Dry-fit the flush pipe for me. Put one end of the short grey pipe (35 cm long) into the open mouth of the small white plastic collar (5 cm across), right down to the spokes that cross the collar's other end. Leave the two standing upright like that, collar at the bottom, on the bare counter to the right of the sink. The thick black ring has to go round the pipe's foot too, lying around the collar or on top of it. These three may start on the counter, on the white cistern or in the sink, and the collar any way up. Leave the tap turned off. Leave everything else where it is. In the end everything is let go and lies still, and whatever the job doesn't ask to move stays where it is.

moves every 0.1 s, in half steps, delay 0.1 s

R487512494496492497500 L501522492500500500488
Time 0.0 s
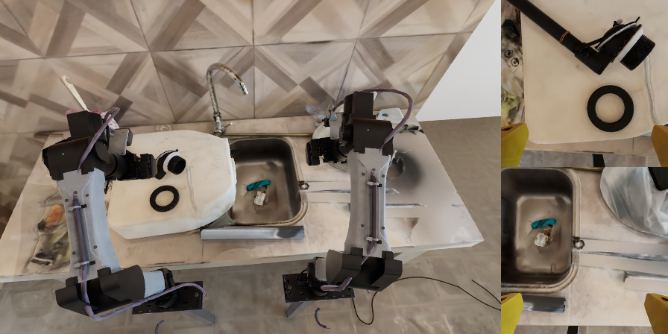C557 R551649360497588547600499507094 L414650348498587548600497509094

R476524486493482493500 L503542482500500500488
R465534480492472489500 L506560473502500500476
R453532475492466487500 L505560468508500501482
R461520478498468488500 L504548472508500501492
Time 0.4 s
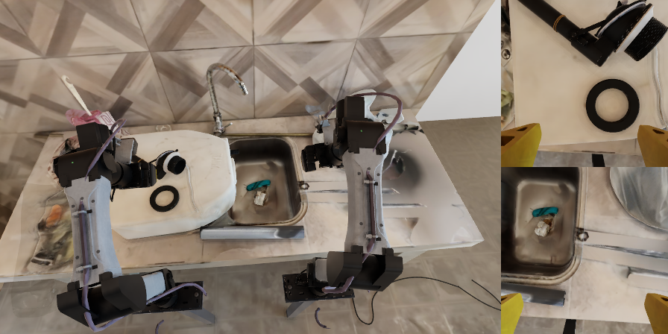C557 R546656357496592539598497517094 L415661344498588547600497509065

R463520480498468488494 L503552478506500501487
R461526480496466485494 L504562484506502501487
R462524482498468488500 L504560484504502499494
R459530480496464485500 L503560492
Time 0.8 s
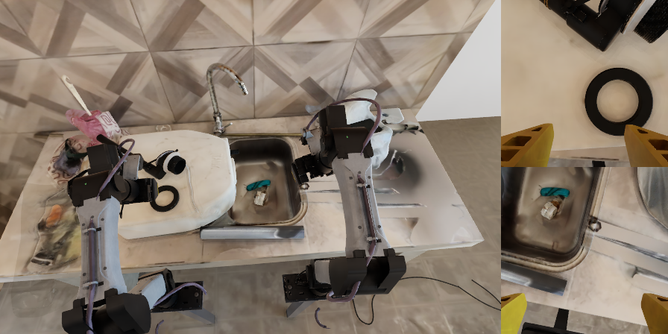C557 R539662353494594532594494534089 L415673341498588547600497509053

R451534476494460485500 L501562504506502499500
R443542473493456483500 L502558510
R445544473493454483500 L504546513
R447546474493454483494 L504520511
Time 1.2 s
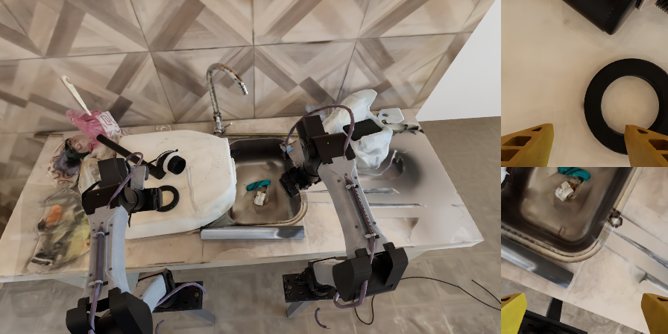C557 R530670348495597524583490555089 L415683342498587549600498509053

R447546476493454483494 L503506507
R445548475493454483495 L503498505
R445552477491454482500 L503496505
R445556477489454482500 L503498505
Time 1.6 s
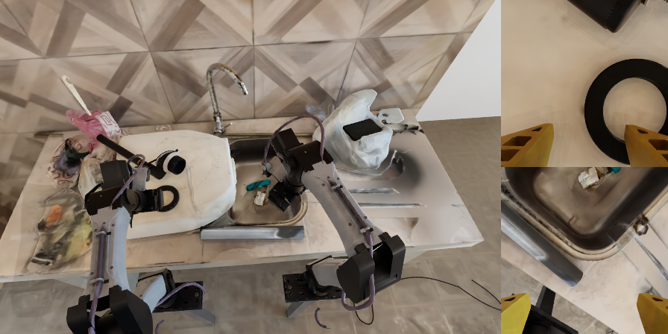C557 R521679342499599517565488575081 L415684342498587549600498509053

R447558478487454482500 L503496505
R447558476487454482500 L503498505
R447558476486454484500 L502498502
R447558476488454484500
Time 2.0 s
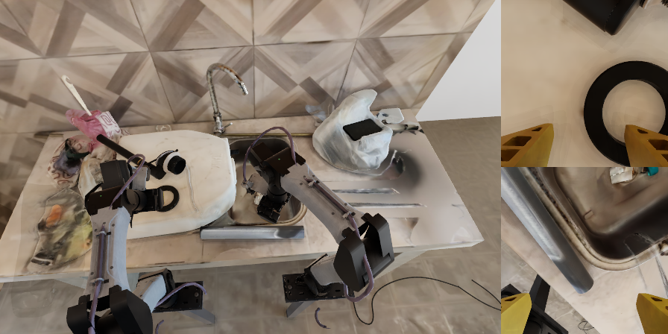C557 R512689337505600508544491589081 L415684343498587550600497509053

R447560476488454484500
R449562476486452484500
R455560479486456484500
R468544485492466489500
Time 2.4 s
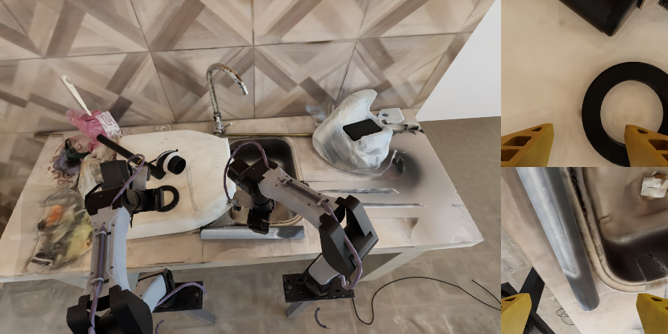C557 R504699333513599502521496598081 L415684343499587550600497509053

R475538490493472491500
R481536493495476493500
R483540493495478493500
R485536492495482495500
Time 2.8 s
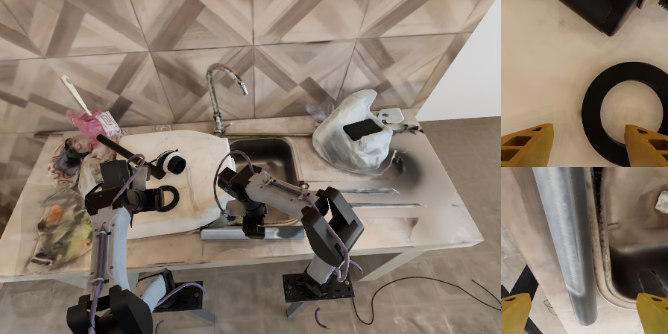C557 R501706331517598499509499600081 L415684343499587550600497509053

R489524494498486498500
R490520497498490498500
R492518497498492498500
R492522497498492498500
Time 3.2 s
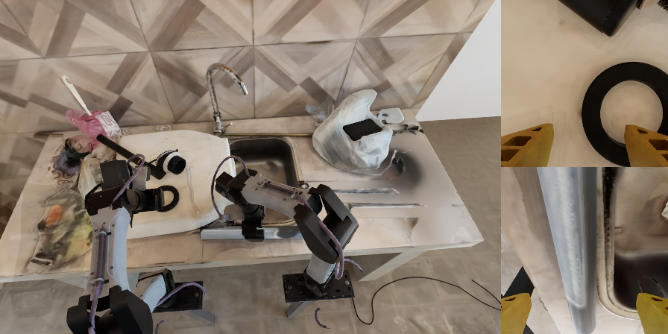C557 R500708331518598499506500600081 L415684343499587550600497509053

R494522497498492498500
R494522497500492498500
R494520497500492498500
R494514497500492500500
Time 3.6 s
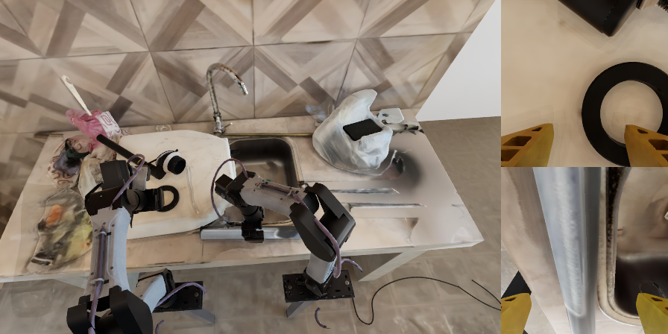C557 R500711331519598499504500600081 L415684343499587550600497509053

R494510497498494500500
R494506499
R494506499
R494506499
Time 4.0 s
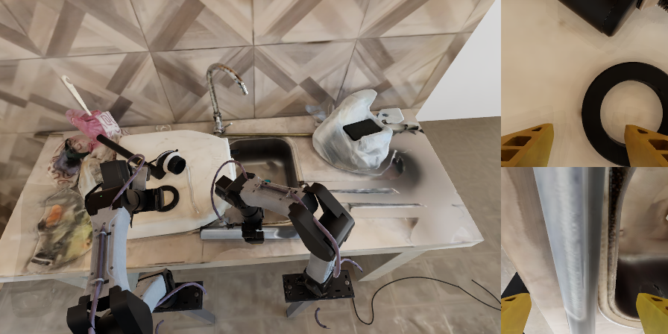C557 R500712331519598499503500600081 L415684343499587550600497509053

R494504499
R494504499
R494502499
R496500499
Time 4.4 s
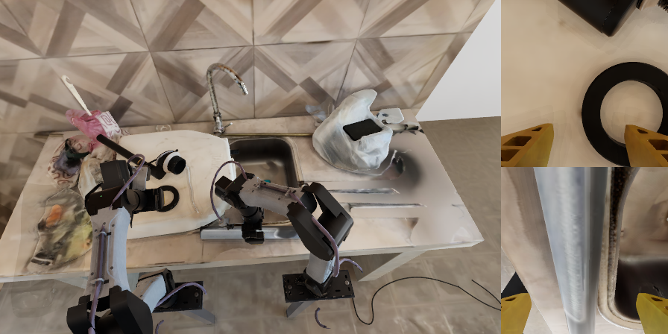C557 R500712330519598499502501600081 L415684343499587550600497509053

hold
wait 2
R493510495502500500493 L501512508500500500494
R489522490502500500493 L502524514500502500494
R496534489 L500530512
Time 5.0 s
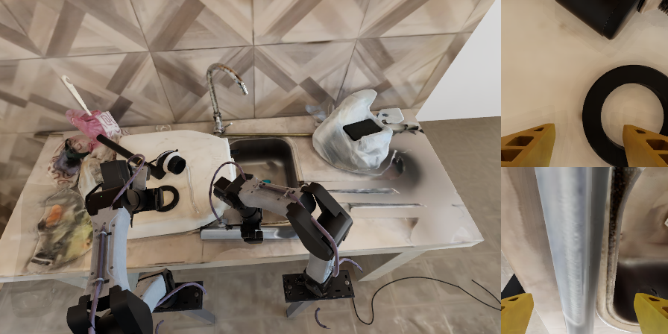C557 R497713330517598501500499600075 L415685344498586552600497509048

R506536489 L502530510
R507532491499504496500 L503524509
R507526493 L503520507
R507520495 L501518504
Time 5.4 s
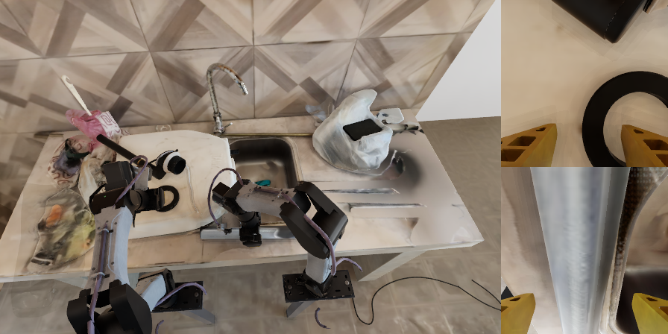C557 R497719329518598501499500600075 L415688346498586552600497508048

R507518495498506498500 L502514502
R507518495 L502512502
R507520495 L502510502
R509520495 L502510502
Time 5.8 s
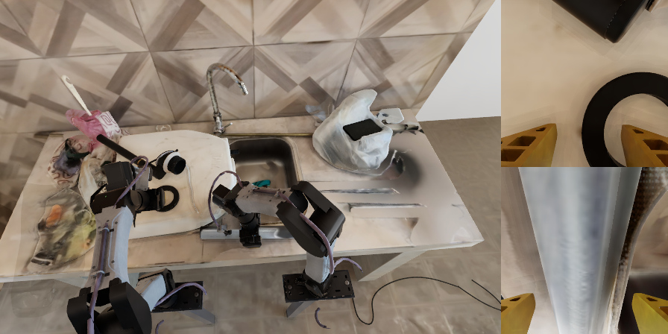C557 R497721329518598501499500600075 L415689346498586551600497508048

R509514495 L502510500
R509508495 L502506500
R507504497
R507504497
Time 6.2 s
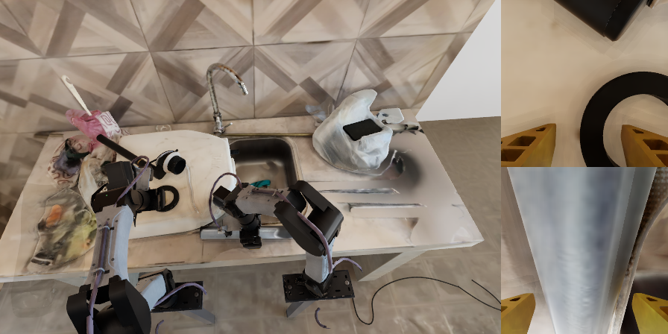C557 R497723329518598500500500600075 L415690346499586550600497507048

R505502497498504498460 L500500500500498500460
R504502499500502498460 L498500500500498502460
R502500500500502500460 L498500500500498502476
R502500500500500500460 L498502498498498502484
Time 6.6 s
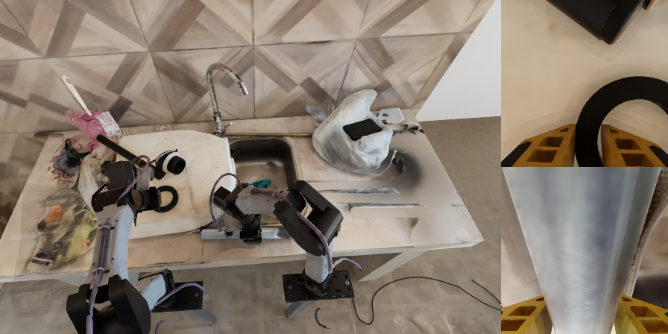C557 R498723329519598500501500600042 L415689346499586551600496508017

R502500498500500500460 L498502498498498500484
R502500500500500500460 L500500498500500500484
L500500498
L500500498
L500502498
L500500500
R511486494 L500498498
R518472489 L501496496
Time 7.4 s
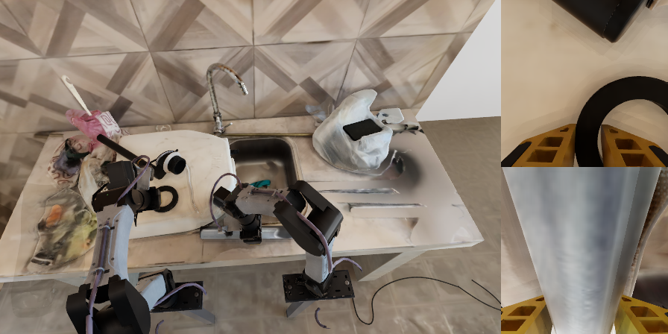C557 R498723329519598500501500600042 L415690346499586550600497508017

R529452482502502502490 L499488492
R531432482505504505490 L500482490
R530420486512512512490 L500474488
R532416489518518517490 L499466492
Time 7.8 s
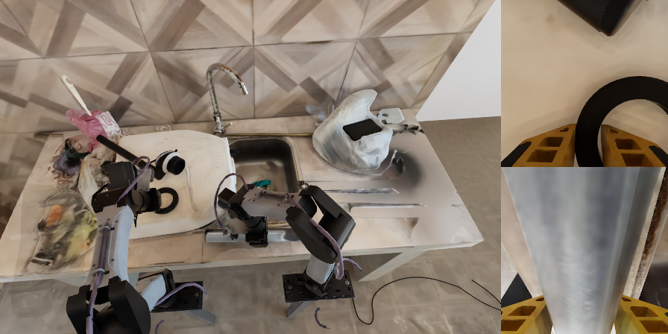C557 R504715324520598499502500600042 L416690344499588548600496508017

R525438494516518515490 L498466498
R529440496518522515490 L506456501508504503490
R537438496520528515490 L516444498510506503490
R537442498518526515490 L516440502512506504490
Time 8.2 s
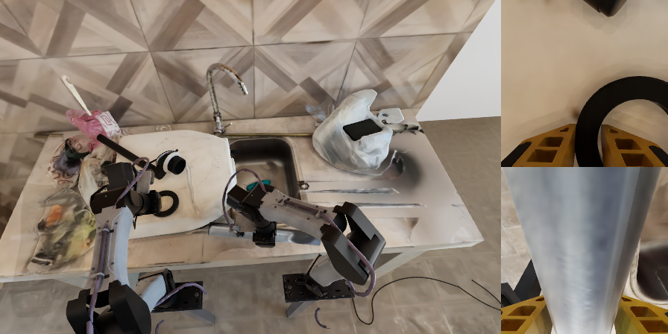C557 R510706321514599504513494599042 L417688341500589545600496508017

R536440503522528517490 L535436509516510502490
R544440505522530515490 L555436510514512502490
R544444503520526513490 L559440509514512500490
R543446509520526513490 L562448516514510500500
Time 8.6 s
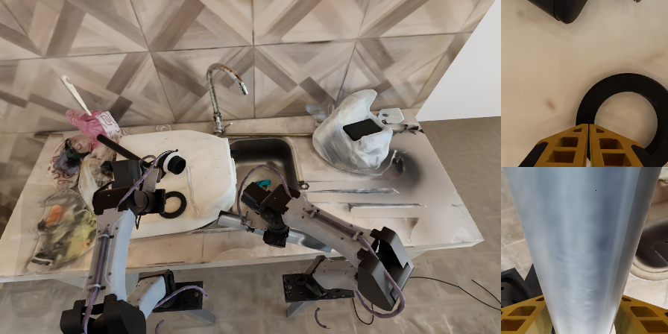C557 R517697320507599513528486595042 L426683341505588547600496498000

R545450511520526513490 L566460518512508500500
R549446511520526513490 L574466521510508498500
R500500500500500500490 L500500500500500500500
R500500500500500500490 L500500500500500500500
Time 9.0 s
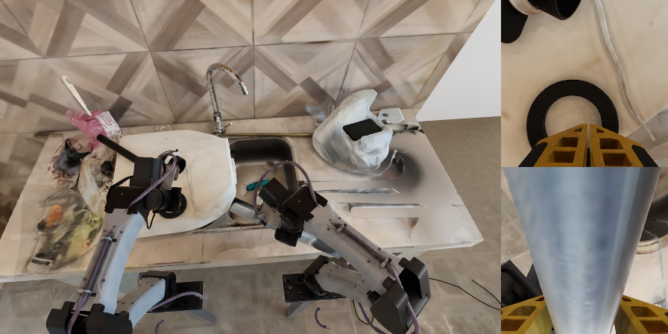C557 R524692321503598519540481590042 L436681342509587548599495490000

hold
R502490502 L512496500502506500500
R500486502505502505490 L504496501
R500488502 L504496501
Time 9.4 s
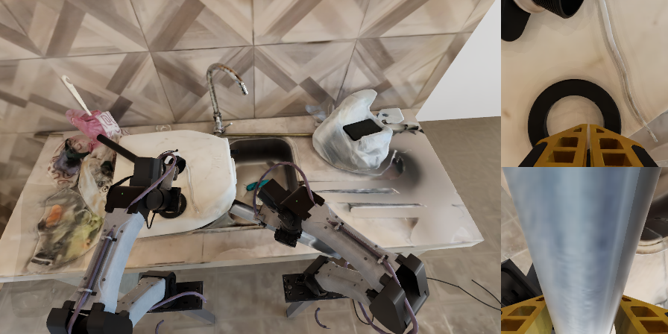C557 R523694320505599516539483591042 L435681342508587548600496491000

R500488502 L504496501
R500488502 L504496501
R500490502 L502496500
R499492504 L502496500
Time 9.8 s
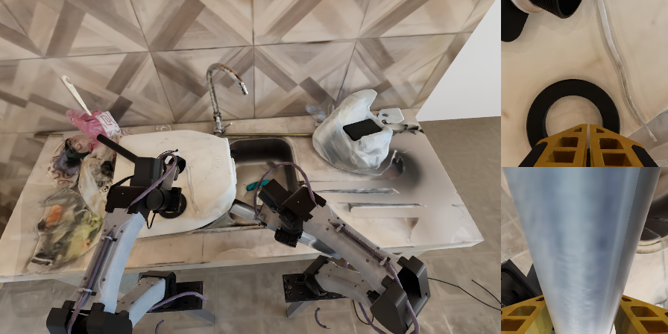C557 R523694320504598517539483590042 L435681342508587548599496491000

R497492504 L502496502
R497492504 L500496502
R497492504
R497492506
R497492506
R497494504
R498496502
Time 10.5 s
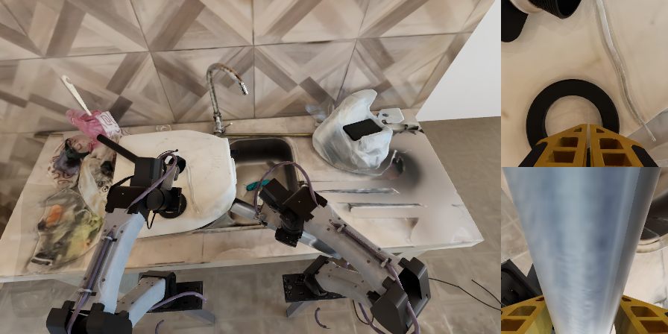C557 R523693321504598518540482590042 L436681342508587548599496490000

hold
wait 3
R517496511504506503490 L490500498494496501514
R533490519509514507490 L481504495486492500514
R552484530516522513490 L467508493476486500532
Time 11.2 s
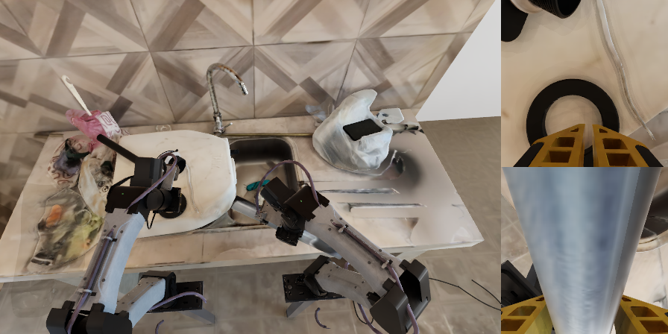C557 R526692323503598520546481587042 L435681341507589546600496492013

R561484536520522515490 L458508496471482502523
R543494525513512510490 L469504501480488501510
R541500520511510510490 L469504501480488501513
R549502526510514514490 L464506497476484500513
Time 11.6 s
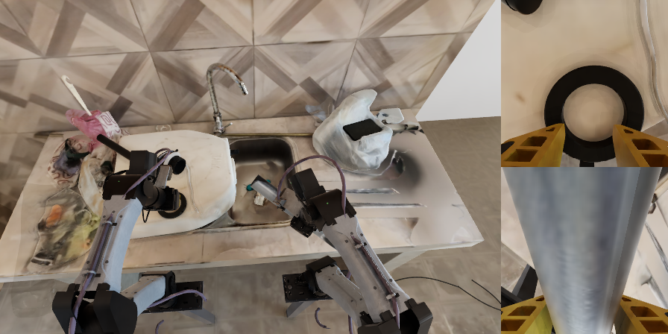C557 R536687329500594533561474575042 L429683340504594533600496501042

R539506520508510511490 L468506499480486501506
R537506520508508513490 L472504500482488501500
R542504527511512518490 L472502498482488501500
R533508521508508515490 L476502500486490502500
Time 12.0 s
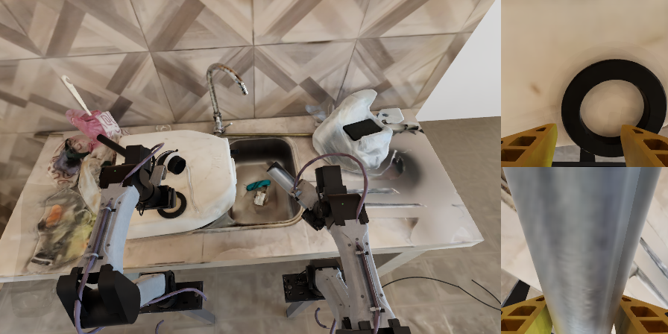C557 R547683334501591542574471561042 L425684339503597522600495508048

R531506523510508516490 L484502502491494503500
R538502530513512520490 L490500500
R532506527511510518490 L492498501
R532504529511510520490 L492498501
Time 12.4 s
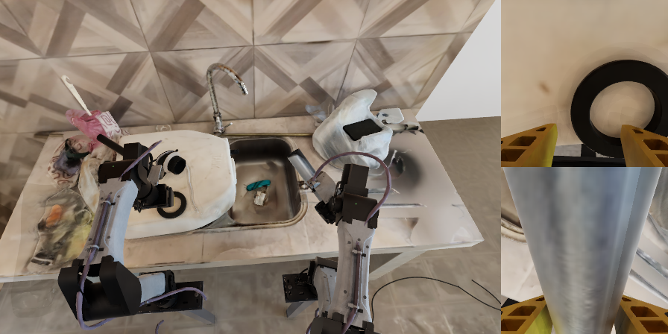C557 R556681338502587550583471548042 L424684339502598520599496510048

R539498536517514523490 L492498501
R530498531513510518490 L494500501
R531494535517512521490
R540486543521516521490
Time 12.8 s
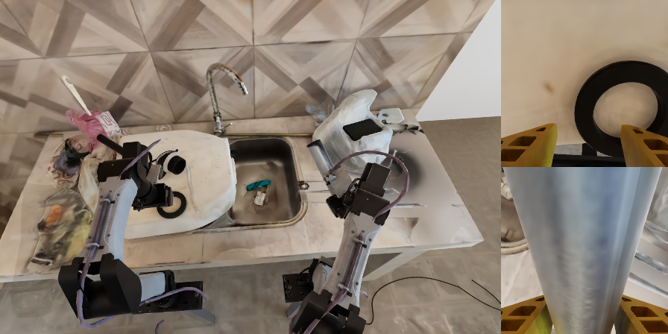C557 R563681343501583555589474536042 L423684339501598519599497511048

R535486536519514519490
R535484538519516521490
R544480543523522524490
R537480538521518519490
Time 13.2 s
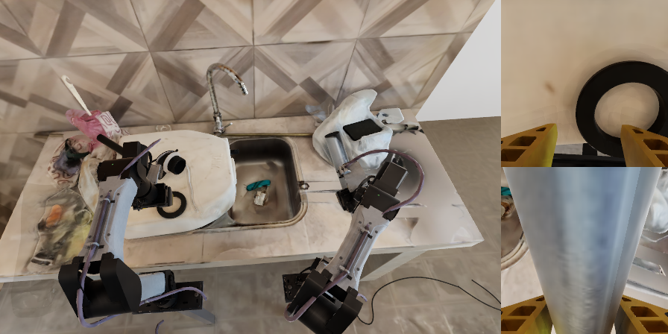C557 R573679349504577563595477522042 L423684339501598519599497511048

R539482538521520523490
R548480544523524524490
R539482538519520521490
R541482537520522525490
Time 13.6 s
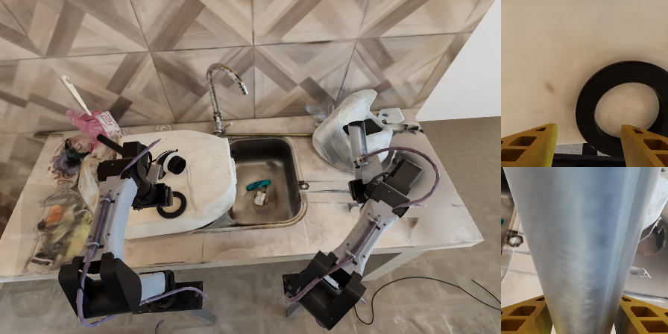C557 R582676354508571570598482507042 L423684339501598519599497511048

R548478542524526526490
R543480537521522521490
R541482535518522525490
R551480540522526526490
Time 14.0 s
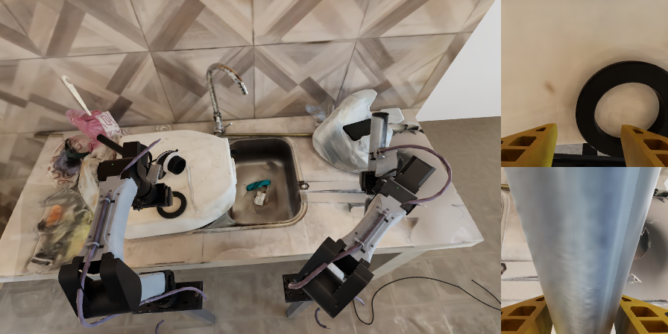C557 R590673359512565575599490493042 L423684339501598519599497511048

R545482537521522521490
R545484535520524525490
R551482538522526526490
R546484533519522521490
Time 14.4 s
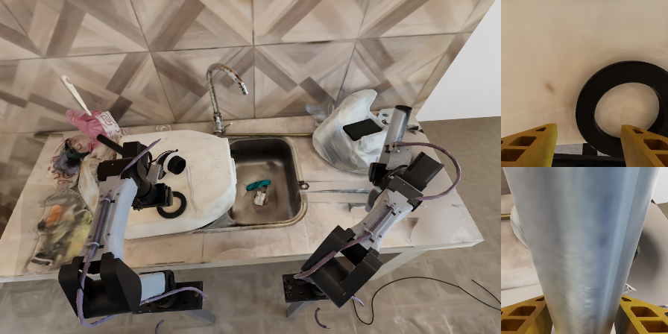C557 R600670365519558580597498478042 L423684339501598519599497511048

R540488528517520523490
R540488528515520519490
R542486529516520517490
R537492522514518516490
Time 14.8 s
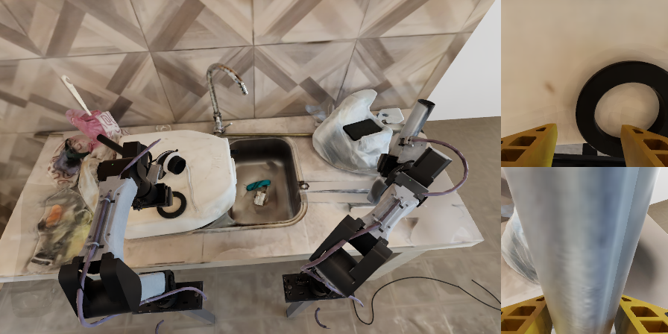C557 R607668369523553582594508468042 L423684339501598519599497511048

R526496514508512511490
R524496514507512509490
R524494514507510507490
R524494514509510507490
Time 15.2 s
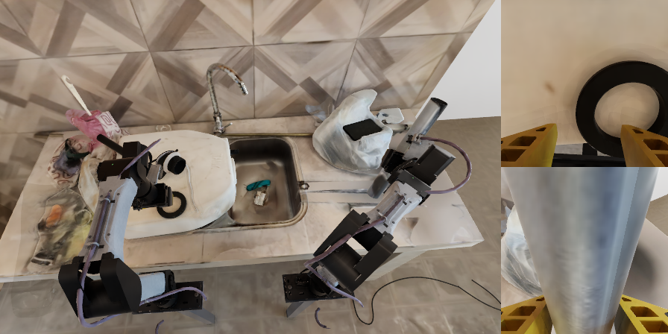C557 R610667371526551582592513462042 L423684339501598519599497511048

R522496513507508507490
R522496513507508507490
R524496514507510505490
R521496511505508505490
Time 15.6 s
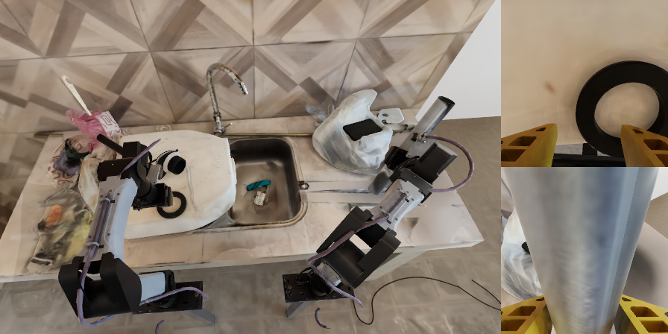C557 R613666373528549583590517459042 L423684339501598519599497511048

R515498508504506503490
R509500505
R507500505
R505502505
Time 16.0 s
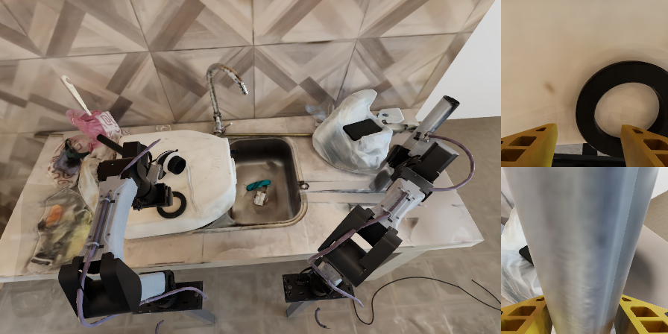C557 R614666373530549582589518457042 L423684339501598519599497511048

R505502505
R503504505
R502504502
hold
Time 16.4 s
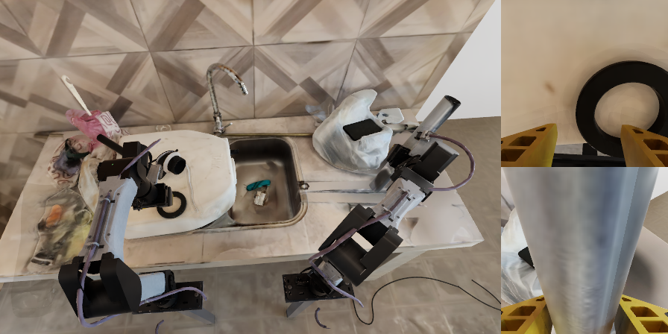C557 R615666373530548582588519457042 L423684339501598519599497511048

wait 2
L498514500
L498524502
L498526500
L499534494
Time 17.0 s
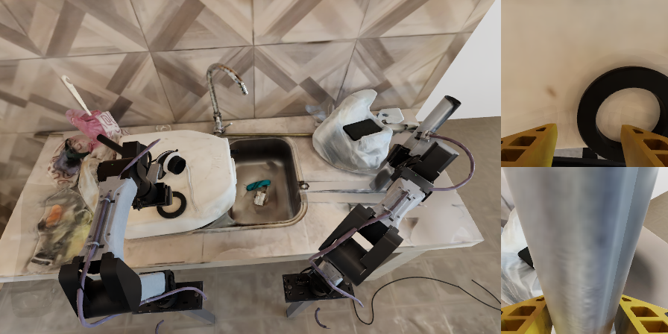C557 R615666373530548582588519457042 L423685340501598520599497511048

L501534494
L501534494
L501528494
L501522494
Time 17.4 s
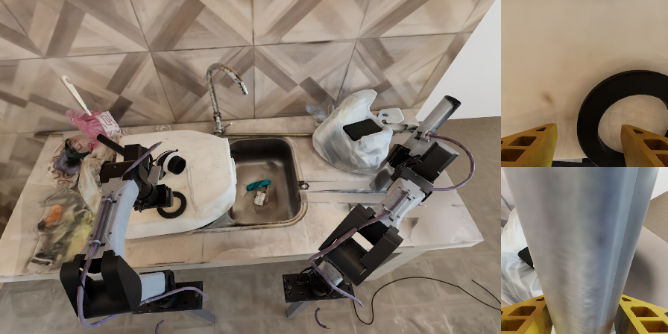C557 R615666373530548582588519457042 L422688340501598520599497512048

L501518494
L501518492
L503518492
L503512494496500497460
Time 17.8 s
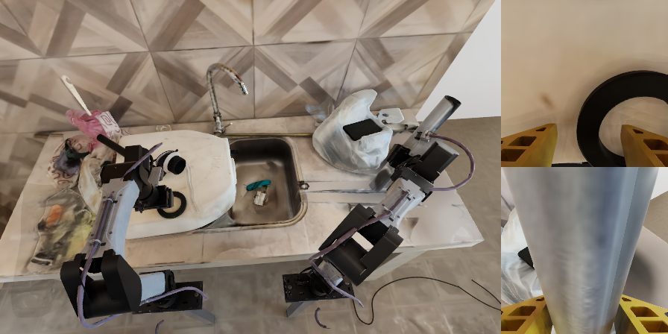C557 R615666373530548582588519457042 L422689340501598519599497512048

L500506498498500500460
L500504500500500500475
L500502498500500500485
L500502498500500500485
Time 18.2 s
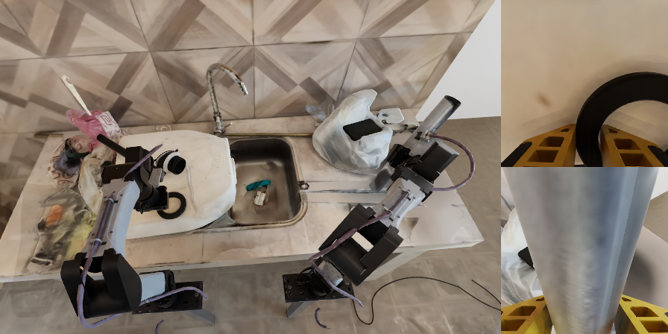C557 R615666373530548582588519457042 L422690340501598519599497512016

L500502498498500500485
L500498498
L501494496
L501488496
L501482496
L500482498
L500482500
L499482504
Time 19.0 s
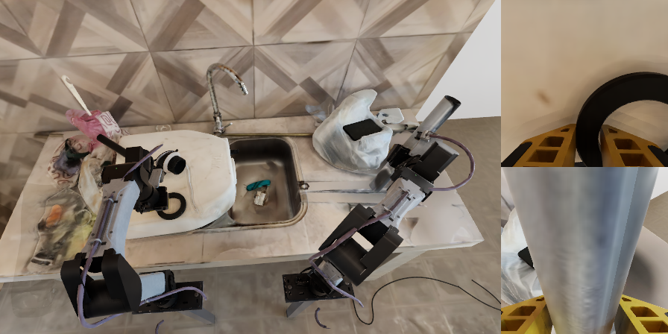C557 R615666373530548582588519457042 L422690339501598518599497512016

L499482504
L499482504
L499482504
L499484508
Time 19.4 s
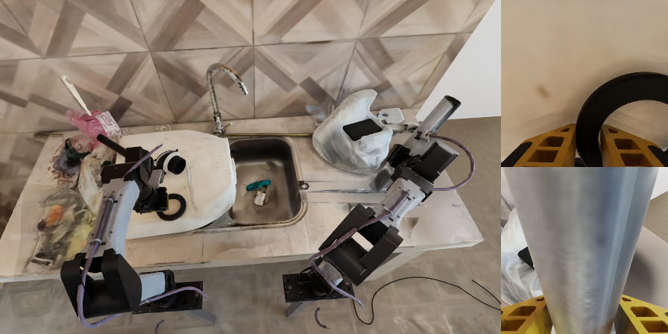C557 R615666373530548582588519457042 L423689338501599516599497512016

L499488508
L499494504
hold
hold
